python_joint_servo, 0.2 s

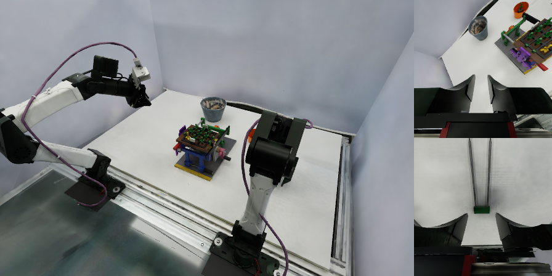R joints -1 98 61 -37 0 2, 318 -305 34, 27 -1 -96, -5 -100 -1, 73. L joints -7 49 55 -33 16 31, 281 243 263, 82 -37 -43, -53 -78 -34, 33. Camera -290 -340 692, 68 37 -63, 47 -88 -1
right.servo_j([-0.009, 1.702, 1.057, -0.651, 0.004, 0.042])
right.gripper.move(0.073)
left.servo_j([-0.124, 0.848, 0.957, -0.576, 0.273, 0.533])
left.gripper.move(0.033)

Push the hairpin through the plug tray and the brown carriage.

right.servo_j([-0.009, 1.745, 1.038, -0.607, 0.004, 0.043])
left.servo_j([-0.126, 0.844, 0.954, -0.552, 0.288, 0.537])
